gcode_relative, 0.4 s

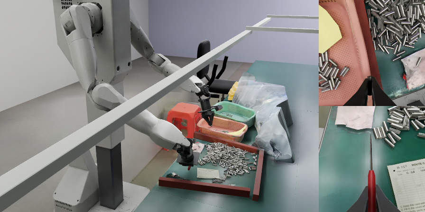R 603 -165 50, -7 63 -77, 99 12 1, 10. L 592 231 114, 35 -15 -93, -33 -94 3, 6. Base. Camera 1042 -1500 873, -39 85 -34, 91 42 0

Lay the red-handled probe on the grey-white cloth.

T1 G91 G1 X-11.3 Y1.9 Z23.8 A6.6 B0.6 C-2.1 S0.0
T2 G91 G1 X17.3 Y56.9 Z-2.0 A1.5 B1.5 C2.4 S0.0
